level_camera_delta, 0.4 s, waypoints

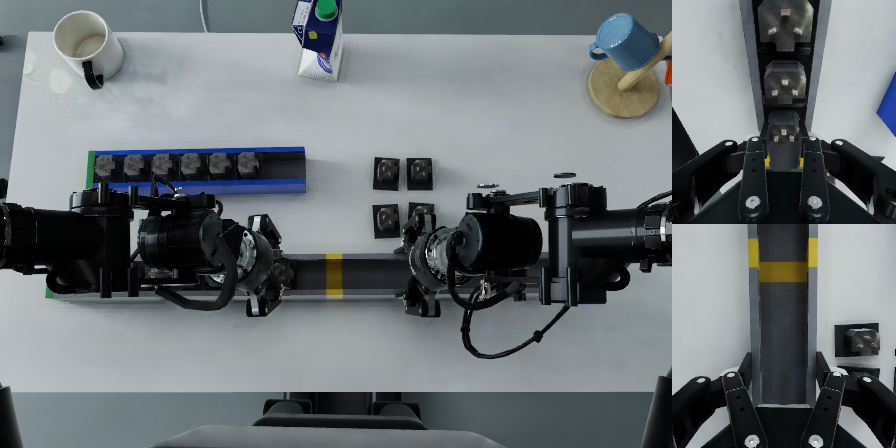R 107 847 124, -26 97 0, 0 0 100, 62. L -70 828 122, 31 95 0, -1 0 100, 32. Camera 904, 1 97 23, 100 -1 0

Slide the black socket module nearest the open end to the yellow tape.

R500500500500500500493 L546500502501500500493
